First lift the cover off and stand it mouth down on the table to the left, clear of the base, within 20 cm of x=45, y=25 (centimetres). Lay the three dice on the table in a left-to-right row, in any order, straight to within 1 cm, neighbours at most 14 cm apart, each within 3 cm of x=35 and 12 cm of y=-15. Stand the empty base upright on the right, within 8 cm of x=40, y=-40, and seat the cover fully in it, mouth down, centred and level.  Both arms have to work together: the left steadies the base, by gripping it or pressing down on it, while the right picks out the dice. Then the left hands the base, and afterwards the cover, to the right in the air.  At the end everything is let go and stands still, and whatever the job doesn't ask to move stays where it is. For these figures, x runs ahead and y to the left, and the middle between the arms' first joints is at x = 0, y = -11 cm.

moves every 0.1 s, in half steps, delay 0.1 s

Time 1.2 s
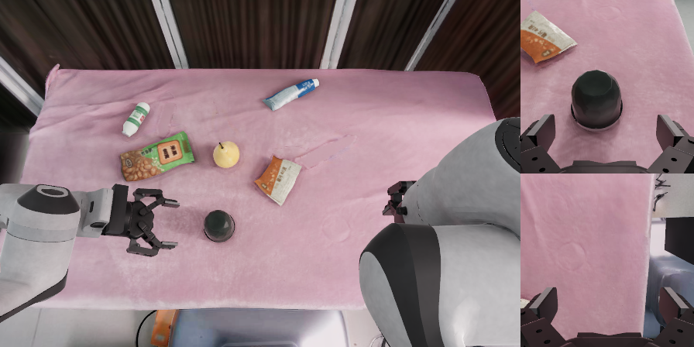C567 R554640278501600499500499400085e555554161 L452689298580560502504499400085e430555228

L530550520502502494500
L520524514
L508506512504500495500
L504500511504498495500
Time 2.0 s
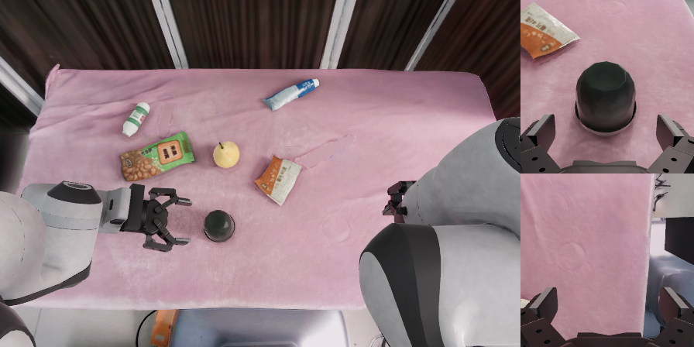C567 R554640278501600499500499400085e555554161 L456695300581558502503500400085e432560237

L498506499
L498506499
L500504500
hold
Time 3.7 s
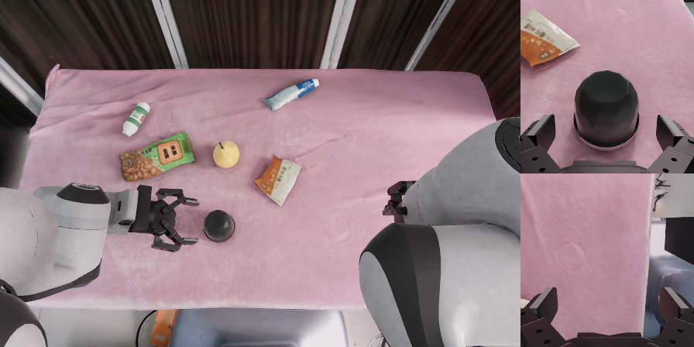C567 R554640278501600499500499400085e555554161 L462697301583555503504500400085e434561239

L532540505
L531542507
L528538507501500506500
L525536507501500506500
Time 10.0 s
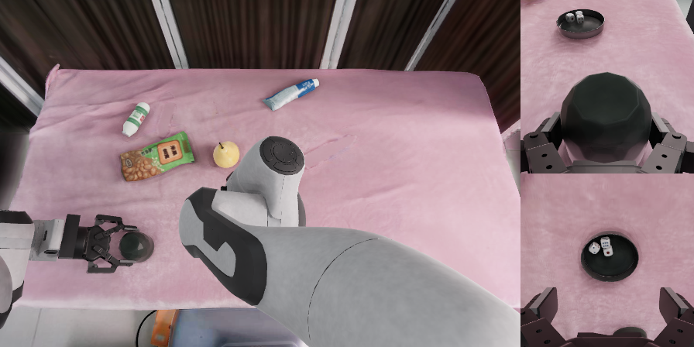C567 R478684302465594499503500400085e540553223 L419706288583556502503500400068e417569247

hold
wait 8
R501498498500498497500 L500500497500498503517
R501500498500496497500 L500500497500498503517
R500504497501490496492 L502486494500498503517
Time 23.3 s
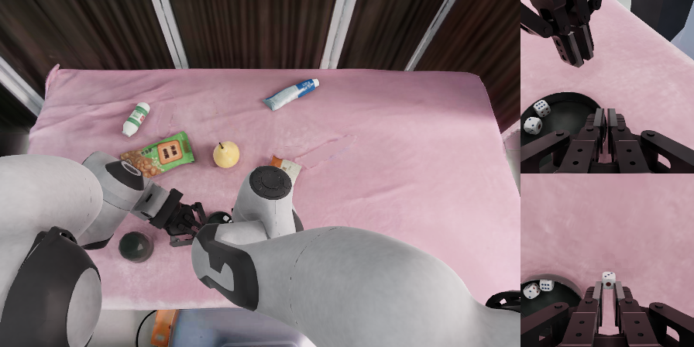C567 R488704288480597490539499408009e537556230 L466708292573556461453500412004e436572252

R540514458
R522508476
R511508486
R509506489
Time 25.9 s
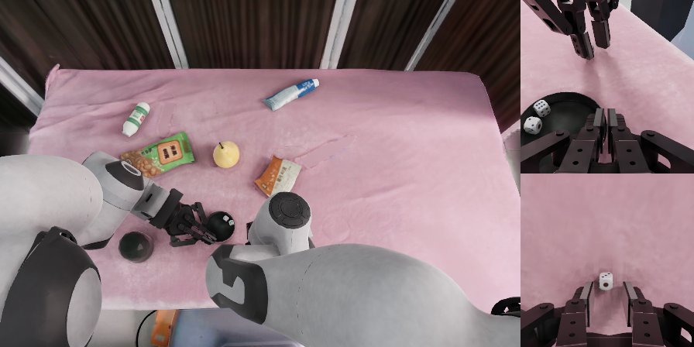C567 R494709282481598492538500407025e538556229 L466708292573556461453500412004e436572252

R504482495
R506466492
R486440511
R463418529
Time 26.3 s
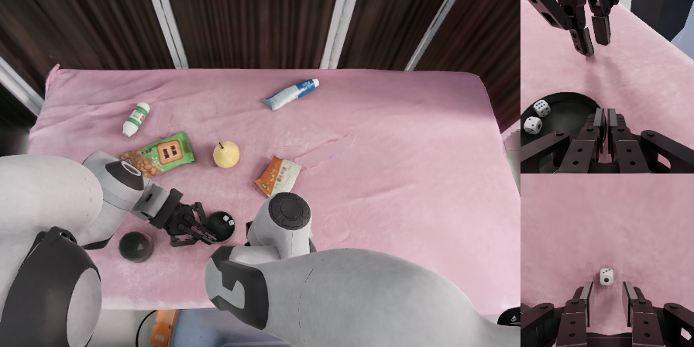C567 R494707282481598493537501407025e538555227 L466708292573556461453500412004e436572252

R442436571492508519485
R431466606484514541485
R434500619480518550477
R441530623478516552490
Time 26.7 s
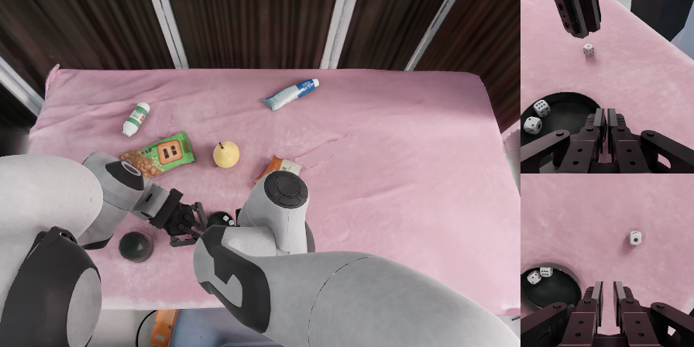C567 R485694291468594492532503405009e540554225 L466708292573556461453500412004e436572252

R451558594481512539491
R451574563487506525500
R457564534492502516500
R462544518496500512500
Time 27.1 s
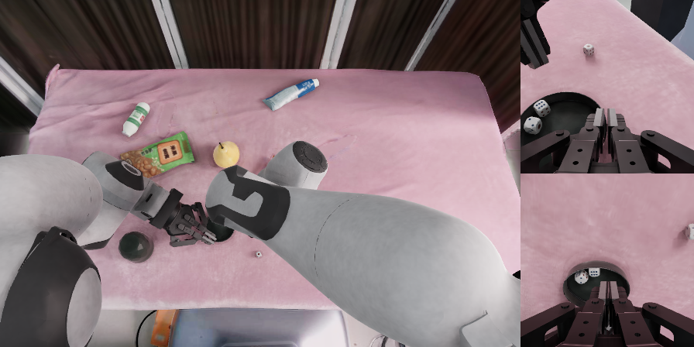C567 R481701301456589487527500404001e540559236 L466708292573556461453500412004e436572252

R472524518498500509499
R482510519501502508499
R486508520501502508499
R489508520501502508499
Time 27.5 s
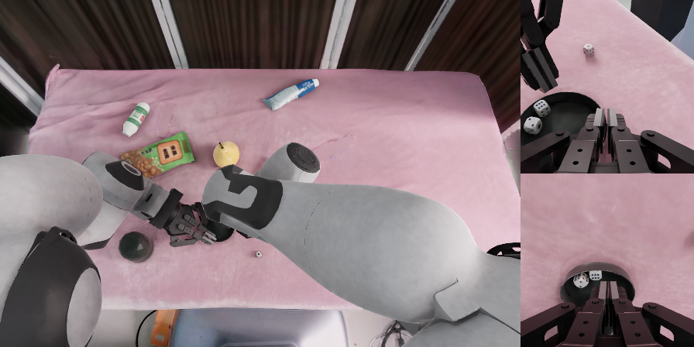C567 R479702301455588487527499404001e540561240 L466708292573556461453500412004e436572252

R492510516499500507499
R494512513
R496512507
R496508502
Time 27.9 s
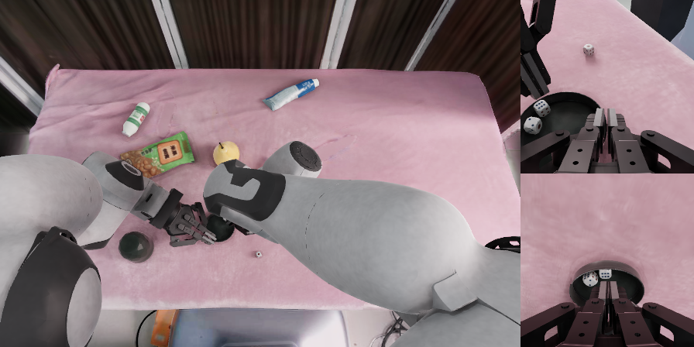C567 R478703303452587487526500404001e540562241 L466708292573556461453500412004e436572252

R497502497
R498496496
R500492497
R501492496
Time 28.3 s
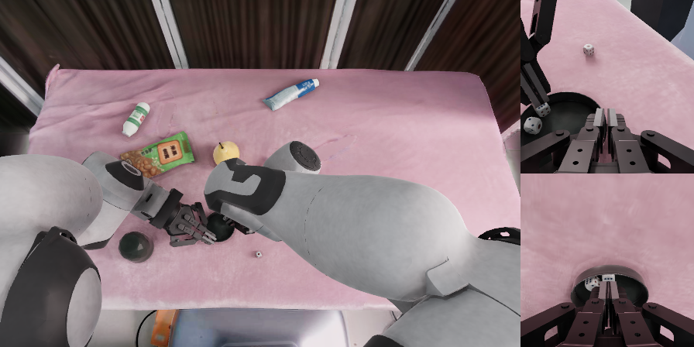C567 R478704303452587487527500404001e540563243 L466708292573556461453500412004e436572252

R503494497
R503494497
R503494497
R503494497
R504494498
R504494498
R504496498
R505496497
R505500497
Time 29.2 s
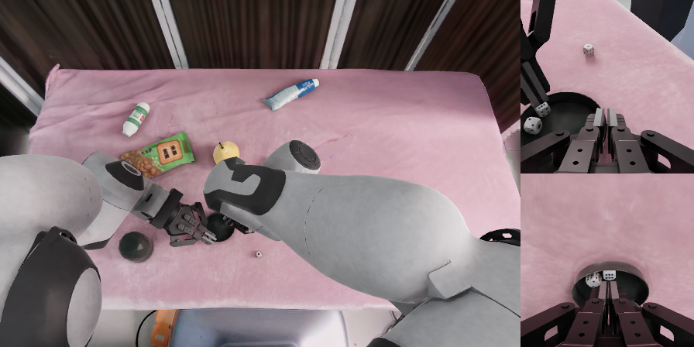C567 R477703304451586487527500404001e540563243 L466708292573556461453500412004e436572252

R505500497
R504502495
R504502495
hold
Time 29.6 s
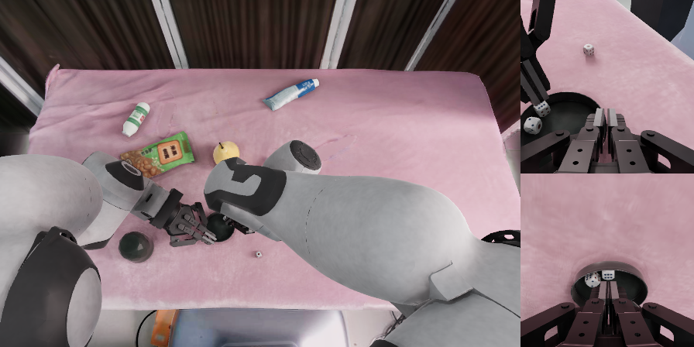C567 R478703303451586487527500404001e540563242 L466708292573556461453500412004e436572252

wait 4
R497506503
R496512505
R496518507
R496522507
R495526509
R494532508
R494532508
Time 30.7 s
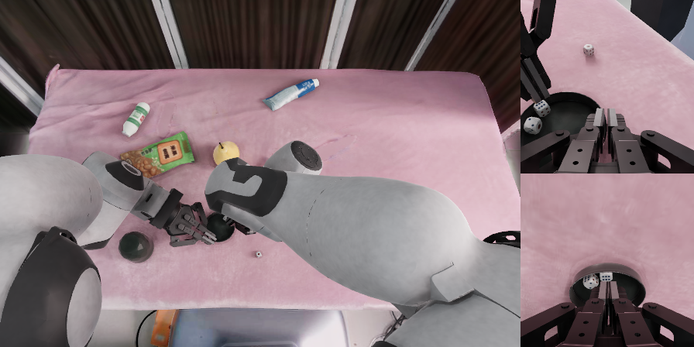C567 R478704303452586486527500404001e540563242 L466708292573556461453500412004e436572252

R492532509
R495526506
R496518505
R496516505
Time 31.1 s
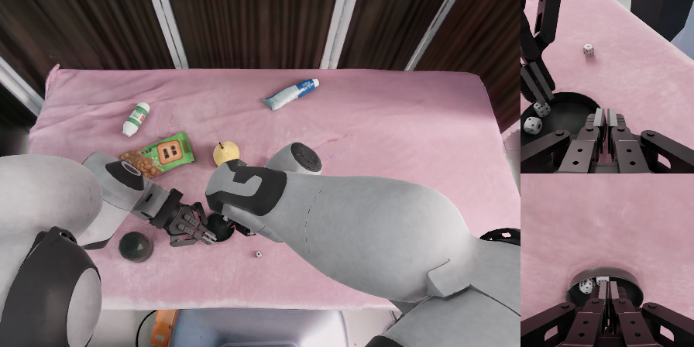C567 R478705302452586486526499404001e540563243 L466708292573556461453500412004e436572252

R496516505
R495516506
R495516506
R495516506
R495516506
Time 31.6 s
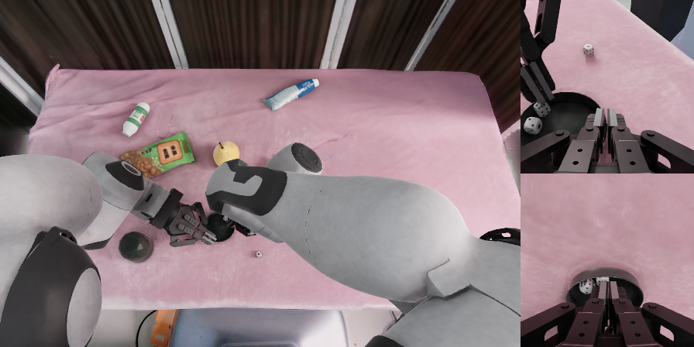C567 R479705302452586486526499404001e540563243 L466708292573556461453500412004e436572252

R486514501
R477510499
R470510496
R464510494
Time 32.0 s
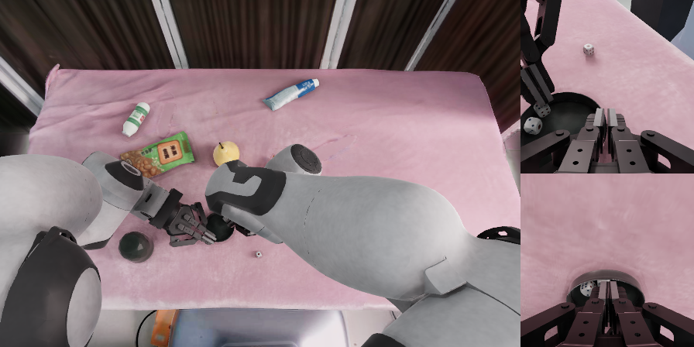C567 R478706302452587487527500404001e540564243 L466708292573556461453500412004e436572252

R459510493
R458508494
R464508497
R468510498
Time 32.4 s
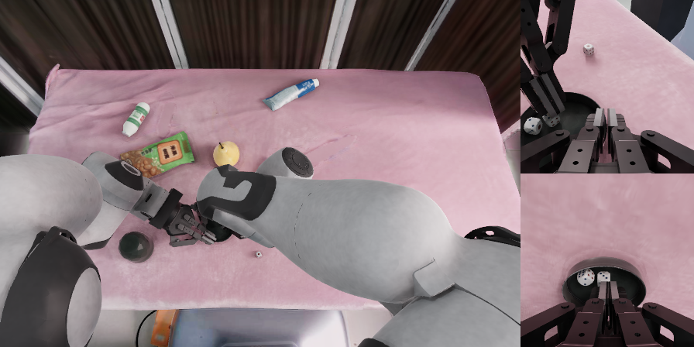C567 R474706301452587487528501404001e538564243 L466708292573556461453500412004e436572252

R479492501
R483476502
R489472504499496492514
R493468505501486486512
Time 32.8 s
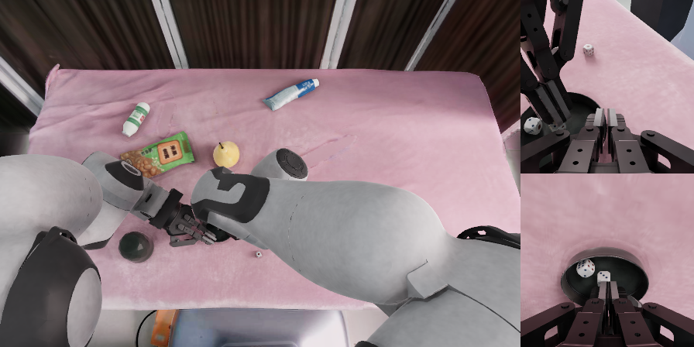C567 R471705301452587487528501404002e537564243 L466708292573556461453500412004e436572252

R499470502505474478525
R504470501506470474513
R501484498505476478514
R501498496503486484500
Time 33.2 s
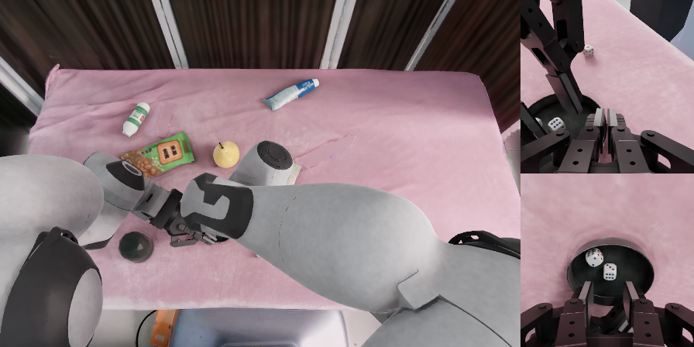C567 R470704301460591485539502408027e535564242 L466708292573556461453500412004e436572252

R504502495500492490500
R508500499499496492500
R513500503499498492500
R513500503498498493500
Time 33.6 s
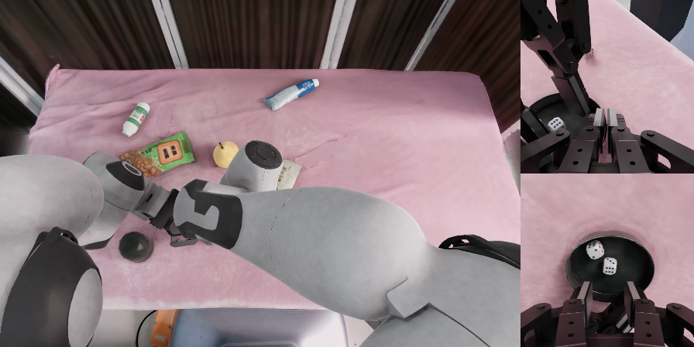C567 R469704300463592485543502410029e534564241 L466708292573556461453500412004e436572252

R512500502498500493500
R510500500498498493500
R507500501498498493500
R503498500
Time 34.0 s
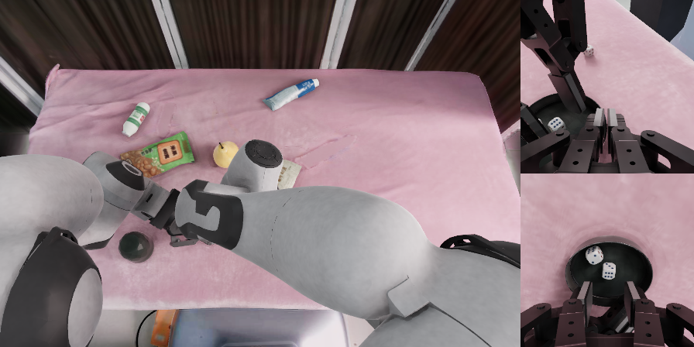C567 R471704300465592484543501410029e534564241 L466708292573556461453500412004e436572252

hold
R497496503
R497496503
hold
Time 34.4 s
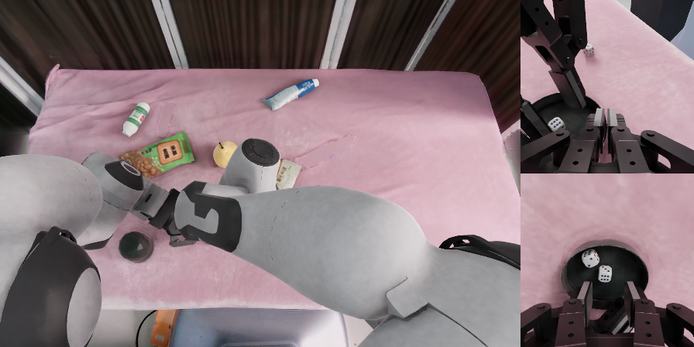C567 R470704300467593484544500410029e534564241 L466708292573556461453500412004e436572252

hold
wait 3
R500500500500490500500
R500500500500480500500
R500500503500472500500
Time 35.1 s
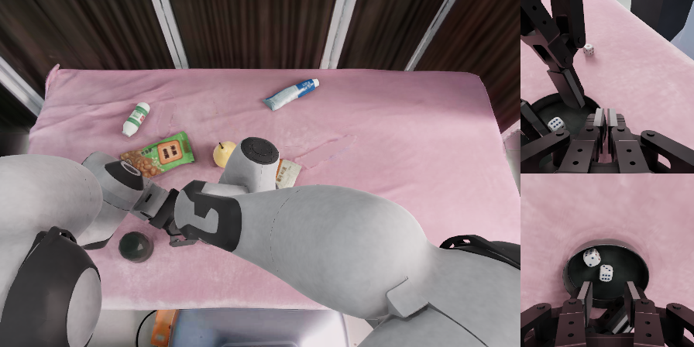C567 R471704300467593483545499411029e534564241 L466708292573556461453500412004e436572252

R501500506500466503500
R501502506500474503500
R498506506500482503500
R498510506500490503500
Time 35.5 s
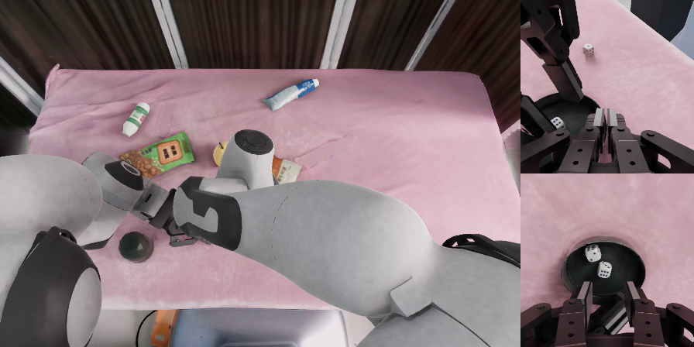C567 R471703300470593479556499417029e534564241 L466708292573556461453500412004e436572252

R497510503500492503500
R497510503502494504500
R499510504502494504500
R496514507
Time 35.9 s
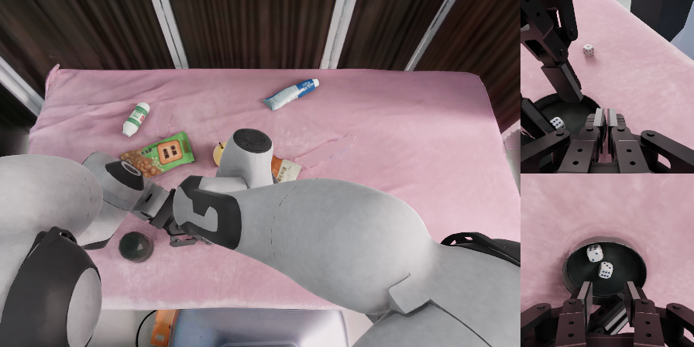C567 R471703300471593478558499419029e534564242 L466708292573556461453500412004e436572252

R495518509
R494522511
R494524511
R497522510
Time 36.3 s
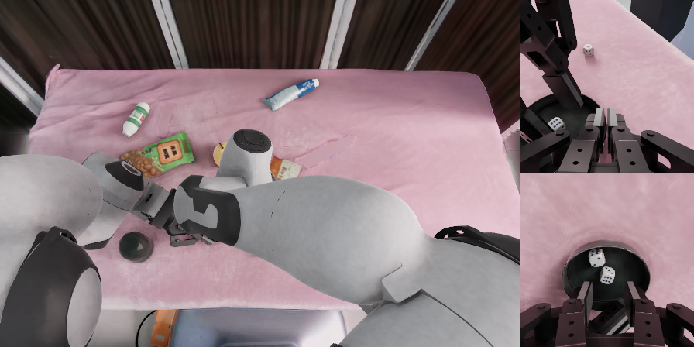C567 R471705301471593477560499420029e533566243 L466708292573556461453500412004e436572252

R497520510
R498516509
R496512507
R500502503
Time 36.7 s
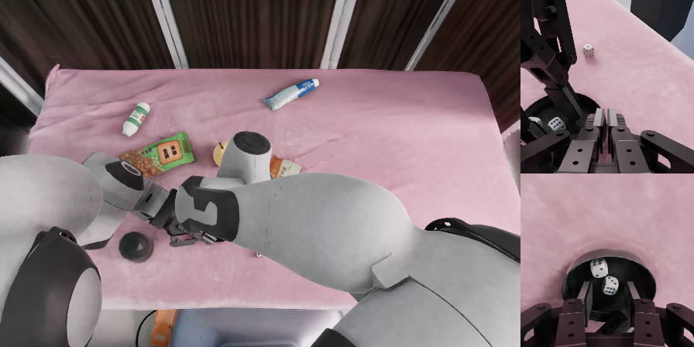C567 R470708301471593477560499420029e532567245 L466708292573556461453500412004e436572252

R503496497
R503496497
R503496497
R503496497
R503496497
R503496497
R503496497
R503494497502504501472
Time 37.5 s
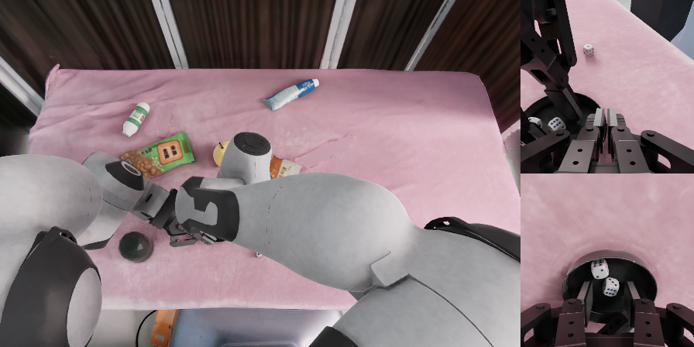C567 R470709301471593477560499420029e532568246 L466708292573556461453500412004e436572252

R503494497500504500472
R503496497499502502473
R501496496499502502489
R498496496499500502491
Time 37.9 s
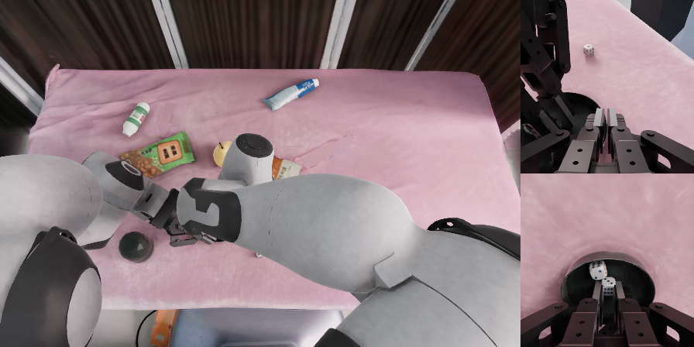C567 R471709301470593478559500419009e533567245 L466708292573556461453500412004e436572252

R498496496500500500491
R498496496500500500491
R497496497
R496496499
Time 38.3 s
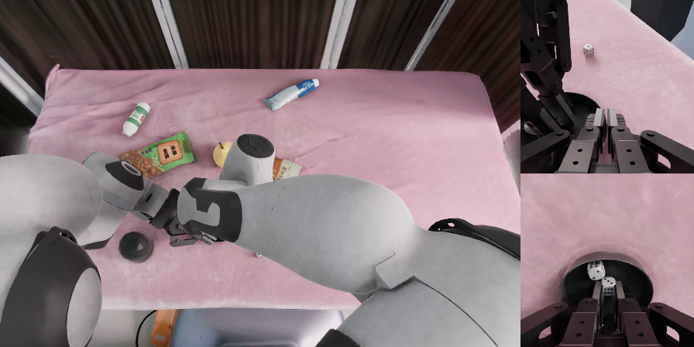C567 R471709301470593478559500419009e533567245 L466708292573556461453500412004e436572252

R496496499
hold
R500488497
R504476493
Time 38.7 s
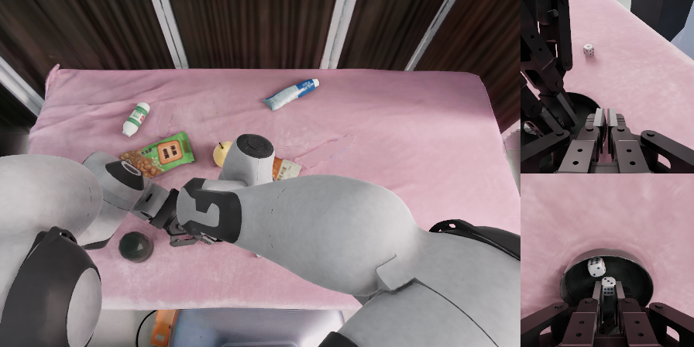C567 R471708301470593478559501419009e533566244 L466708292573556461453500412004e436572252

R504452493
R504430493
R540434476
R577446460497500497491
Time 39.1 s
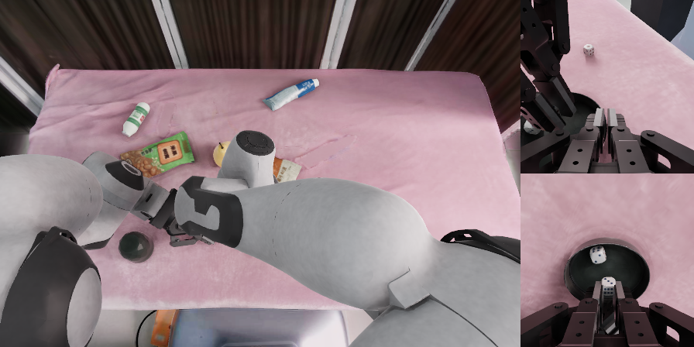C567 R471702301469593479560502420009e535564241 L466708292573556461453500412004e436572252

R623472438497492497491
R651494422497480497491
R659510416496474499491
R654516416496472499491
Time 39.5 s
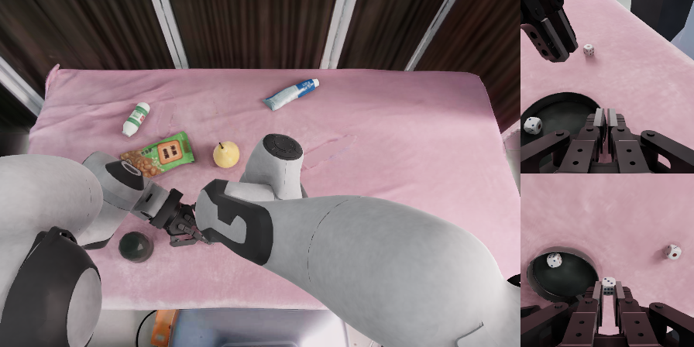C567 R489699291472593477565501424009e541557232 L466708292573556461453500412004e436572252

R620526432497482500491
R589532448498490499491
R551534469
R524534486
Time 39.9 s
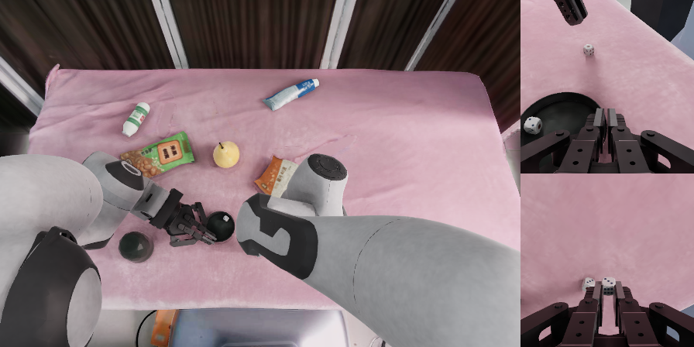C567 R505702282474593473571500429009e545554228 L466708292573556461453500412004e436572252

R510530498
R503530505
R501528508
R501528508
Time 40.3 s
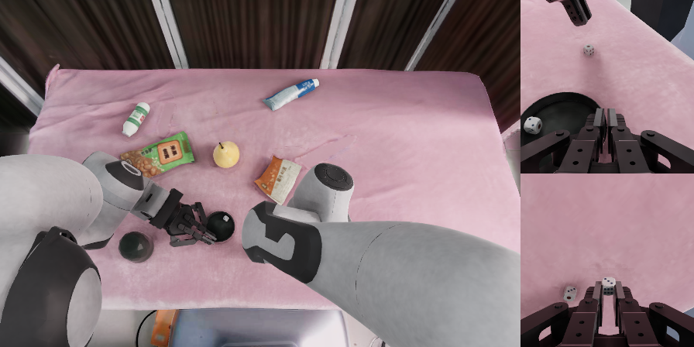C567 R508705280474593474571500430009e545554229 L466708292573556461453500412004e436572252

R494526511
R490522512
R490520512
R489518514
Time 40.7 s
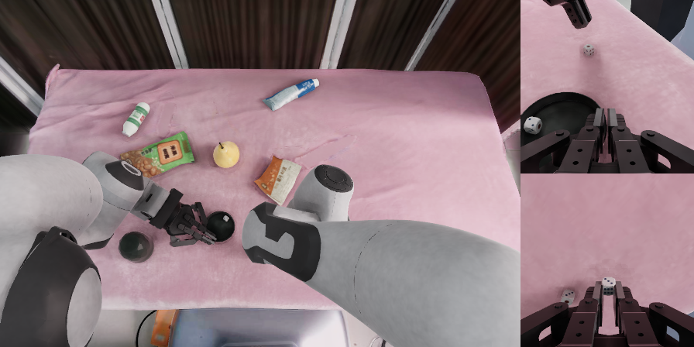C567 R508706280474593474571500430009e545554230 L466708292573556461453500412004e436572252

R489518514
R489518514
R489518514
R489518514
R490518512499498502516
R491514511499498502516
R495510506499498502516
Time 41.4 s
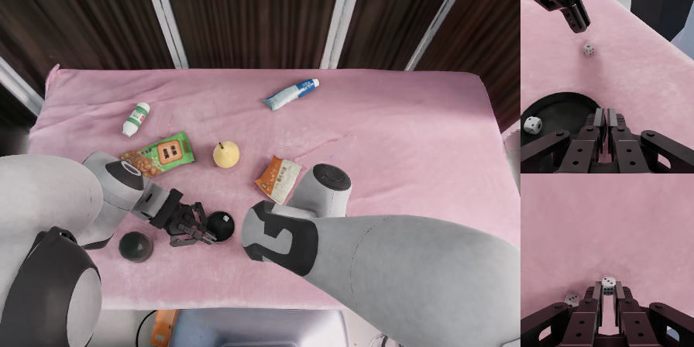C567 R507708281474593473571500430020e545556232 L466708292573556461453500412004e436572252

R497502503500500500506
hold
R501494498
R503492497
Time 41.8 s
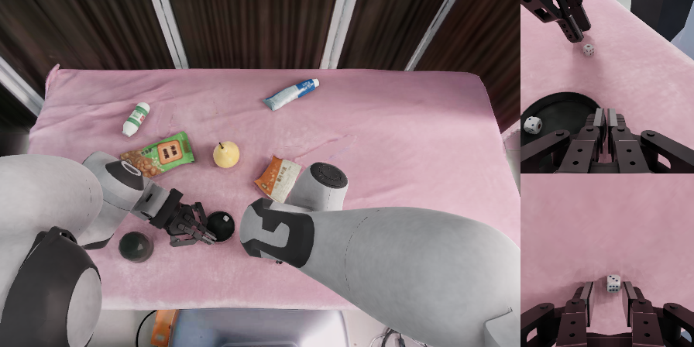C567 R506709282474593473572500430025e544557234 L466708292573556461453500412004e436572252

R503492497
R504492498
R504492498
R504492498
R505476494
R506462489
R483436502
R460414514
R427432541502496494500
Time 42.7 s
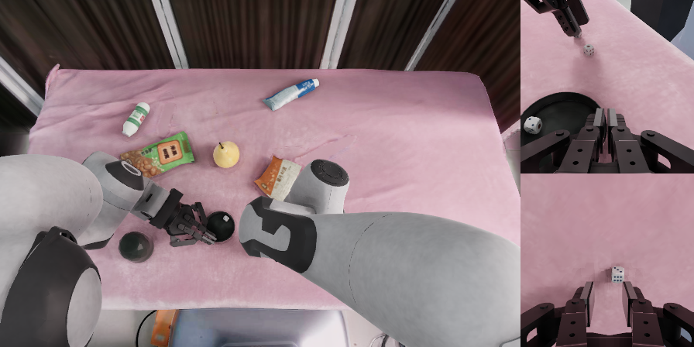C567 R505704283473593474571501430025e544555231 L466708292573556461453500412004e436572252

R403460565507492488500
R389494582511486483496
R380520590511484480500
R384540594510484482494
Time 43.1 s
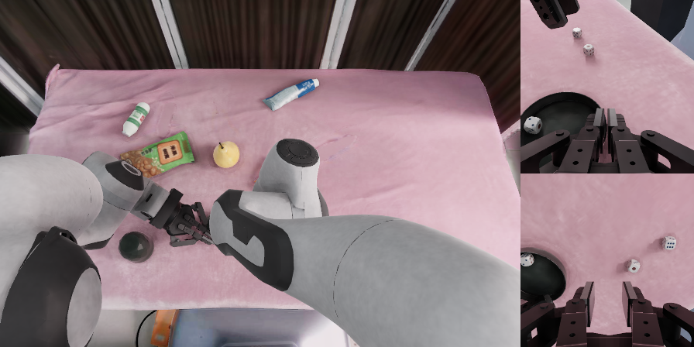C567 R491694292477595480574503433023e542554228 L466708292573556461453500412004e436572252

R393552596510486482500
R425568576506492487500
R454576553504494488500
R483566533502498491500
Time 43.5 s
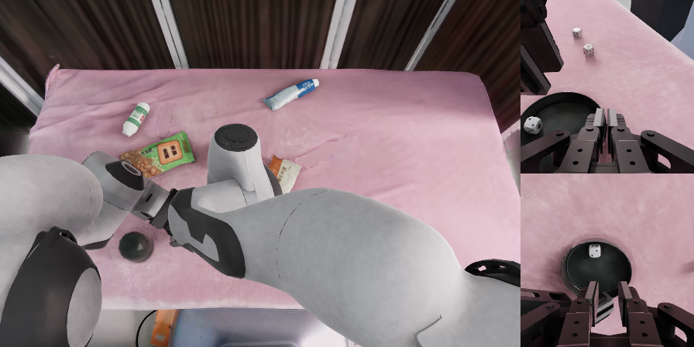C567 R473698302484597483578503438019e534561237 L466708292573556461453500412004e436572252

R502548523502498491500
R509528518501498493500
R509516518501498493500
R509512518501498493500
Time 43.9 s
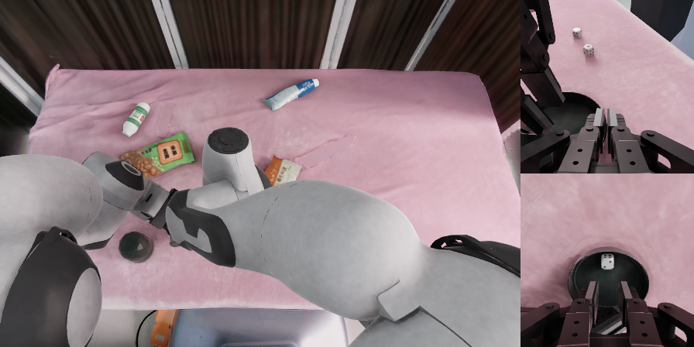C567 R472703303484597483578502438019e532564241 L466708292573556461453500412004e436572252

R509512515501498493500
R508514512501500493500
R506514505
R503512503
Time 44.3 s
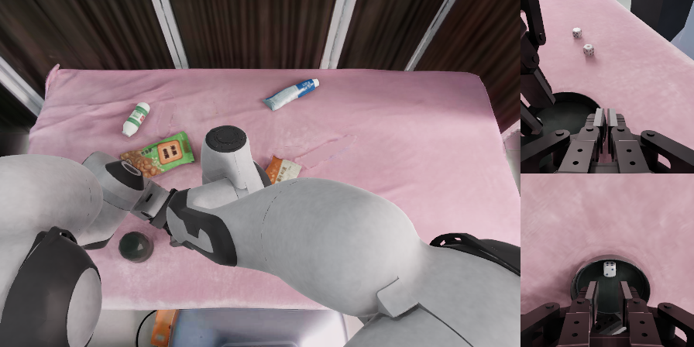C567 R473703305486598484578501438019e532565242 L466708292573556461453500412004e436572252

R500506500
hold
R500496500
R501494498
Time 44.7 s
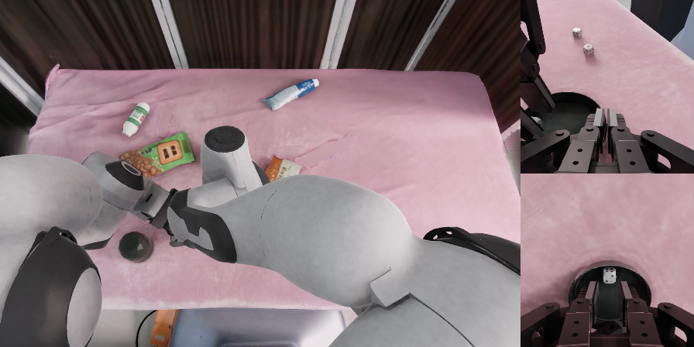C567 R473705305487598484578500438019e531566243 L466708292573556461453500412004e436572252

R501494498
R503496497
R503496497
R503496497
R503496497
R503496497
R503496497
R503496497
R503496497
R503496497
R503496497
R503498497
R501500496
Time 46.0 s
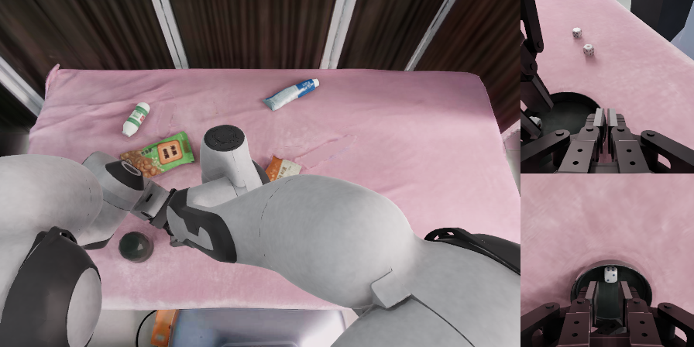C567 R473704305487598484578500438019e531566243 L466708292573556461453500412004e436572252

hold
hold
hold
hold
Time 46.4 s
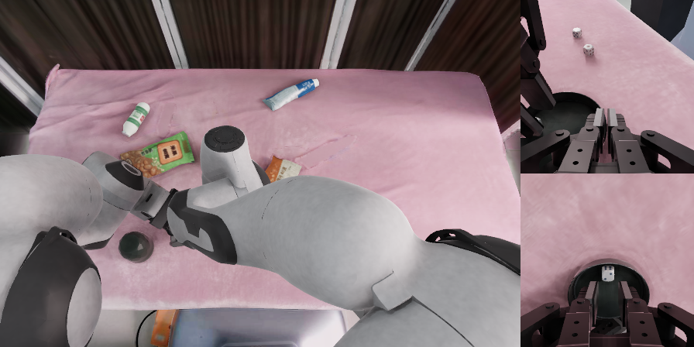C567 R473704305488598484579499438019e531565242 L466708292573556461453500412004e436572252

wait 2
R499506504500498500500
R498512506500496500500
R496518507
R496524507
R496530507
R495534509
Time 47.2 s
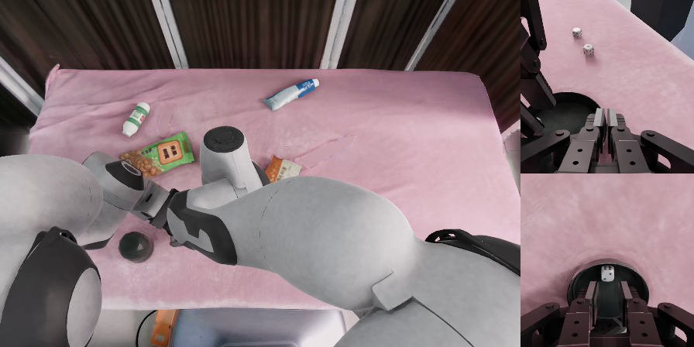C567 R473704304488598484579499439019e531566243 L466708292573556461453500412004e436572252

R497536510
R496534512
R496526507
R498516506
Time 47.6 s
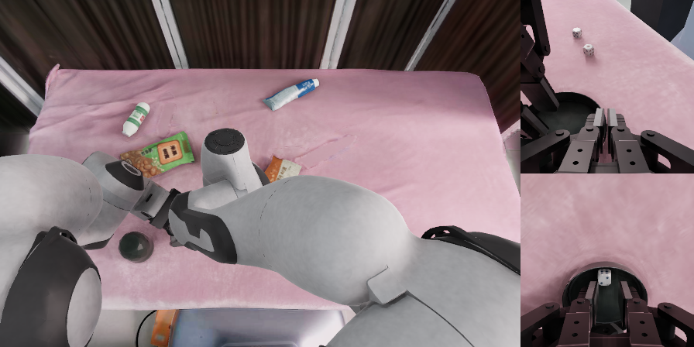C567 R474707304489598483579499439019e531566243 L466708292573556461453500412004e436572252

R498514506
R498512506
R498512506
R496512507
R496512507
R496512507
R498512506500498503481
R496512505500498503481
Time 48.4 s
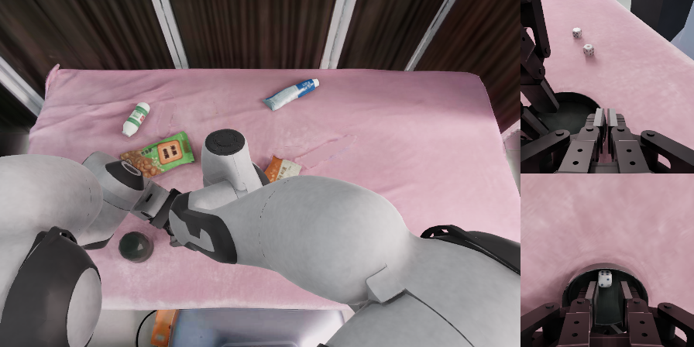C567 R474707304488598483579499439018e531566243 L466708292573556461453500412004e436572252

R497512503500498503483
R497510503499498502491
R497510503499500502491
R499510502499500502491
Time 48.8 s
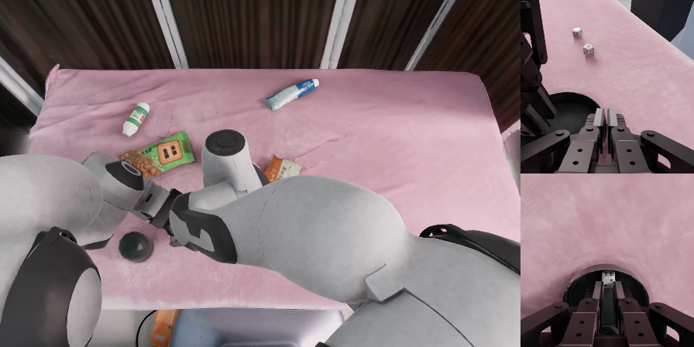C567 R474707304488598484580500440009e531566243 L466708292573556461453500412004e436572252

R499510502
R499508502
R499508502
R499508502
R499508502
R499508502
R499508502
R499508502
R499508502
R499508502
R499508502
R499508502
R501496498
R502484494
R502458494
R502432494
R536428478
R570426462
R611440436497520500491
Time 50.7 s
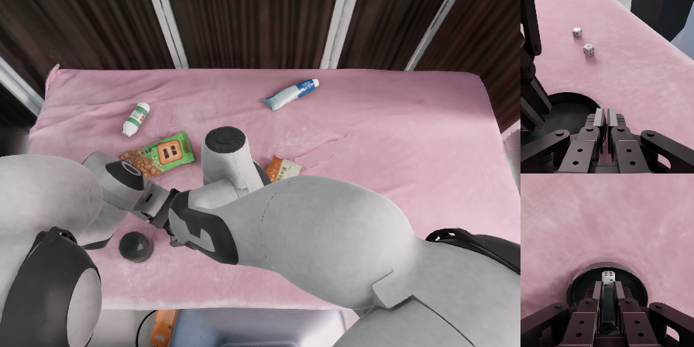C567 R476703305488598485580500440009e533564241 L466708292573556461453500412004e436572252

R638454416496540502491
R651466404497560503491
R653474401500572503491
R646480403502574501491
